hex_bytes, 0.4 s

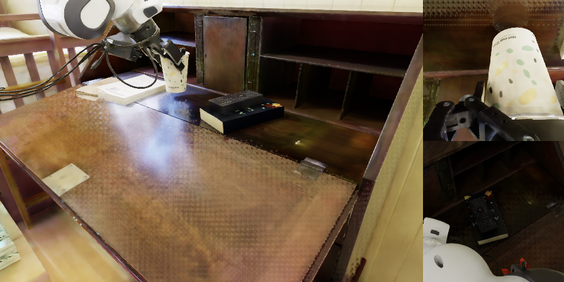R -117 191 828, 44 77 47, -72 -1 69, 79. Camera 281, 0 47 88, 100 1 0

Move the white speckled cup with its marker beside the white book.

87E84D7FE800800800101
